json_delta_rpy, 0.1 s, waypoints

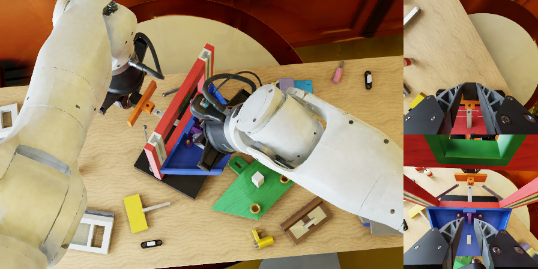R 383 -24 167, 28 40 -87, 81 -58 0, 19. L 473 97 145, -6 -8 -99, 81 -58 -1, 24. Camera 110 14 1064, 29 -4 -96, -12 -99 0

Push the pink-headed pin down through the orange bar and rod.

{"right": {"position": {"x": -3.6, "y": -27.1, "z": 15.4}, "rotation": {"roll": -3.7, "pitch": -0.5, "yaw": 5.8}}, "left": {"position": {"x": -0.1, "y": -0.1, "z": -0.1}, "rotation": {"roll": -0.1, "pitch": -0.3, "yaw": 0.2}, "grip": 0.00}}
